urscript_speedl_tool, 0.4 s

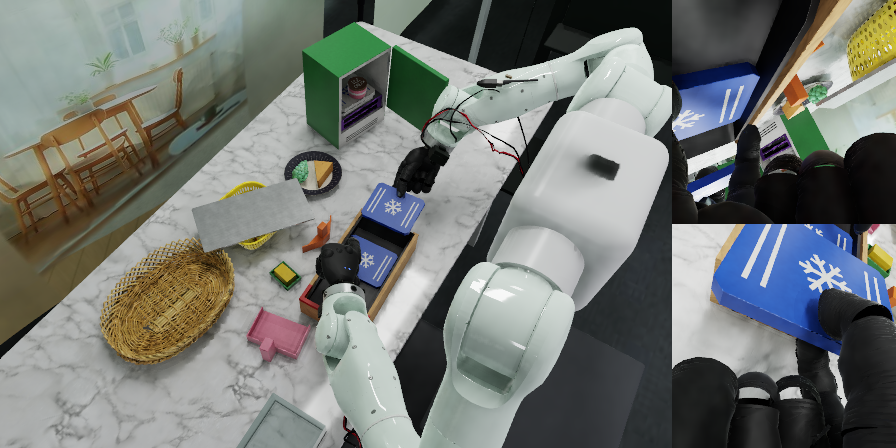R 139 975 755, -74 9 -67, -5 -100 -9, 8, tips 12 -132 194, 5 -151 184, -9 -130 105, 7 -131 92, 23 -123 99. L 14 1010 594, 3 91 42, -23 -41 89, 57, tips -43 109 208, -43 184 193, -21 130 100, -12 126 86, 11 123 92. Camera 1079, 0 82 57, 100 0 0

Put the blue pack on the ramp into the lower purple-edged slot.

speedl(in_tool([-0.032, -0.004, -0.057, -0.03, -0.56, 0.02]), a=5) # right
rq_move(255) # right
set_thumb([0.000, 0.000, 0.000]) # right
set_index([0.000, 0.000, 0.000]) # right
set_middle([0.000, 0.000, 0.000]) # right
set_ring([0.000, 0.000, 0.000]) # right
set_little([0.000, 0.000, 0.000]) # right
speedl(in_tool([0.000, 0.000, 0.000, 0.00, 0.00, 0.00]), a=5) # left
rq_move(95) # left
set_thumb([0.000, 0.000, 0.000]) # left
set_index([0.000, 0.000, 0.000]) # left
set_middle([0.000, 0.000, 0.000]) # left
set_ring([0.000, 0.000, 0.000]) # left
set_little([0.000, 0.000, 0.000]) # left
